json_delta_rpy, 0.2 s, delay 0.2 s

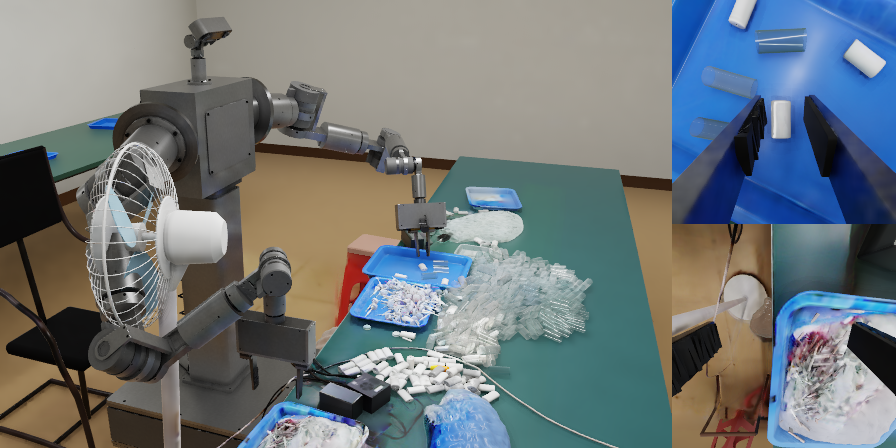R 407 -532 83, 0 -1 -100, 100 3 0, 96. L 528 368 66, 19 -36 -91, -89 -46 0, 27. Camera 936 -1617 900, -32 88 -34, 94 34 0

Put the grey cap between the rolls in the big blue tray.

{"left": {"position": {"x": 1.7, "y": -28.9, "z": 39.0}, "rotation": {"roll": -1.8, "pitch": -2.5, "yaw": 7.8}, "grip": 0.26}}
